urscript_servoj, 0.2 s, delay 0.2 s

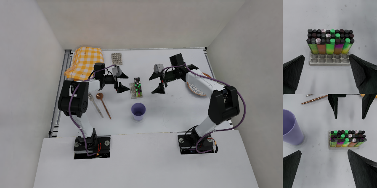R joints 20 93 69 -33 -63 -57, 294 -51 174, -9 93 -37, 99 11 2, 87. L joints -9 106 53 16 71 35, 362 97 102, 12 -97 -20, -99 -12 2, 90. Camera -153 38 917, 47 -3 -88, -4 -100 2
servoj([0.3484, 1.6296, 1.2059, -0.5815, -1.1066, -0.9954]) # right
rq_move(23) # right
servoj([-0.1513, 1.8443, 0.9215, 0.2787, 1.2435, 0.6052]) # left
rq_move(16) # left

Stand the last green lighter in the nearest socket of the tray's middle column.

halt
